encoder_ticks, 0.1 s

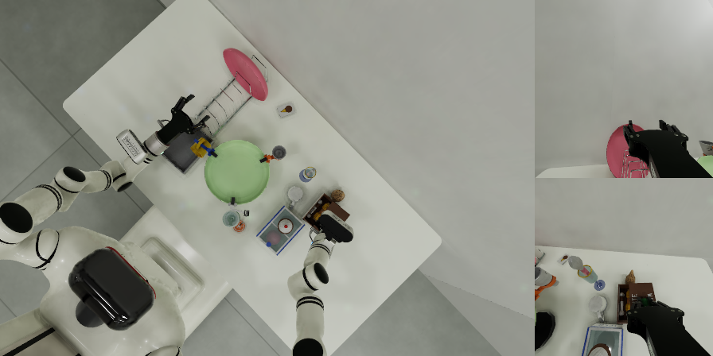R joints 65 66 -4 77 58 -20 -106, 480 -288 102, 49 3 -87, 8 -100 1, 18. L joints -20 -120 -17 -18 102 88 2, 447 217 212, 94 -17 29, -18 -98 1, 67. Camera 368 -105 1354, 6 4 -100, 68 -73 1
2786,2804,2000,2926,2710,1824,846,18,1820,681,1858,1838,3206,3050,2066,67

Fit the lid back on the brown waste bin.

2795,2823,2022,2940,2673,1780,891,5,1820,681,1858,1838,3206,3050,2066,67
